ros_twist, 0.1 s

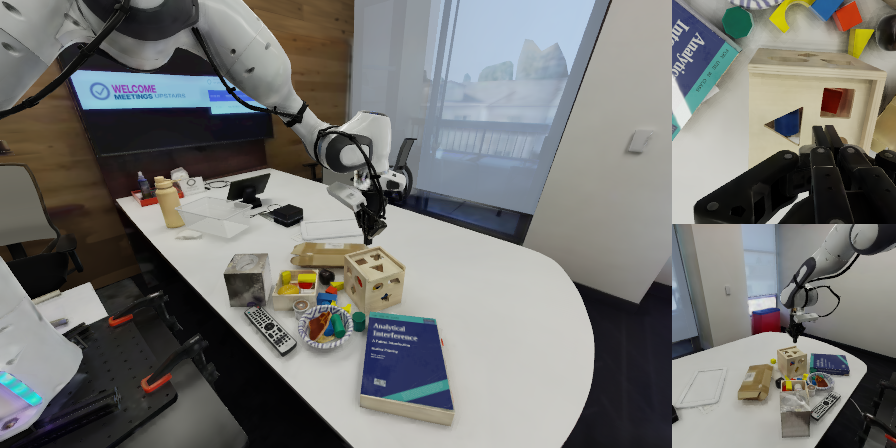R 680 -187 223, 4 2 -100, 38 92 3, 4. Camera 112 -532 592, 70 57 -43, 63 -78 -1

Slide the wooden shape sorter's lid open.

twist: {linear: {x: 0.011, y: 0.019, z: -0.034}, angular: {x: -0.01, y: 0.02, z: -0.05}}
gripper: {position: 0.000}
